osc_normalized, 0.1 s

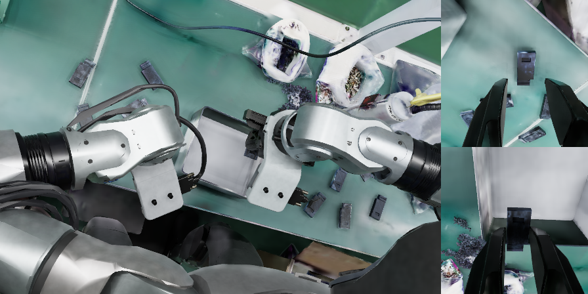R 209 -5 81, 0 -1 -100, 3 100 -1, 18. L 148 158 44, -2 0 -100, -62 78 1, 33. Camera 72 229 689, 18 -28 -94, 28 -90 32

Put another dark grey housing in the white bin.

[0.000, 0.000, 0.000, 0.000, 0.000, 0.000, 0.71, 0.004, 0.007, 0.004, 0.006, -0.003, 0.003, 0.22]
